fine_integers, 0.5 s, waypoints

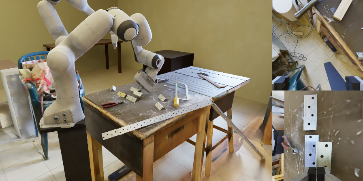R 458 -101 49, -65 -26 -71, 66 27 -70, 1. L 404 369 290, 0 0 -100, -28 -96 0, 77. Camera 42 -1251 521, 30 88 -36, 95 -32 0
45776,-10077,4947,-14327,-21367,8688,89,40359,36924,29006,-31106,4362,20,7654

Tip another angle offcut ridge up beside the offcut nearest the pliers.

47566,-9462,3252,-14688,-21815,8069,0,40352,36945,29018,-31102,4364,26,7794
